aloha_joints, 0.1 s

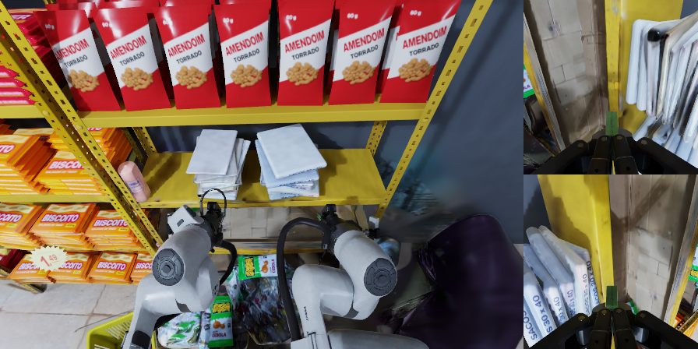R joints -11 -80 28 -175 45 147 75, 369 -248 42, 79 6 -61, -61 6 -79, 0. L joints 9 -60 -46 -159 -52 154 -78, 403 72 44, 74 -19 -64, 65 -5 76, 0. Camera -62 -47 752, 66 -3 -75, -8 -100 -3
[0.154, -1.047, -0.803, -2.776, -0.914, 2.683, -1.366, 0.00, -0.187, -1.393, 0.481, -3.053, 0.792, 2.559, 1.301, 0.00]

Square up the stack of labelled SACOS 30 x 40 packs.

[0.185, -1.010, -0.883, -2.732, -0.970, 2.727, -1.371, 0.00, -0.194, -1.300, 0.462, -3.032, 0.825, 2.626, 1.240, 0.00]
